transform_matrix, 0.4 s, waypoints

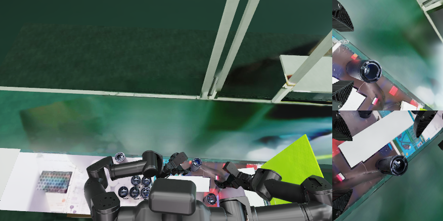R 249 -305 210, 31 40 -86, 78 -63 0, 85. L 332 -98 199, 41 -54 -74, -81 -58 -3, 86. Camera -4 28 1489, 48 -1 -88, 1 -100 1
right matrix: 0.542 0.780 0.312 0.249 0.673 -0.626 0.395 -0.305 0.504 -0.004 -0.864 0.210; gripper: 0.085
left matrix: 0.414 -0.814 0.407 0.332 -0.611 -0.580 -0.538 -0.098 0.675 -0.026 -0.738 0.199; gripper: 0.086

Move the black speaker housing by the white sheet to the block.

right matrix: 0.554 0.767 0.325 0.250 0.663 -0.642 0.384 -0.317 0.503 0.003 -0.864 0.213; gripper: 0.086
left matrix: 0.582 -0.571 0.578 0.342 -0.406 -0.821 -0.402 -0.183 0.704 0.000 -0.710 0.177
